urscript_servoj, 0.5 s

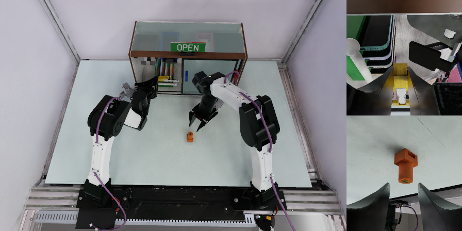R joints 28 121 96 -69 -14 69, 297 -65 74, -17 18 -97, -66 -75 -2, 37. L joints -21 130 57 73 -16 -90, 532 118 106, 100 -8 -1, 0 -1 100, 18. Camera -169 6 955, 51 2 -86, 2 -100 -2
servoj([0.4822, 2.1106, 1.6763, -1.2034, -0.2412, 1.2022]) # right
rq_move(145) # right
servoj([-0.3670, 2.2719, 0.9905, 1.2673, -0.2759, -1.5663]) # left
rq_move(202) # left

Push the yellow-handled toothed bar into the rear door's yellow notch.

servoj([0.4009, 1.8111, 1.3689, -0.6575, 0.0155, 0.8466]) # right
rq_move(147) # right
rq_move(239) # left
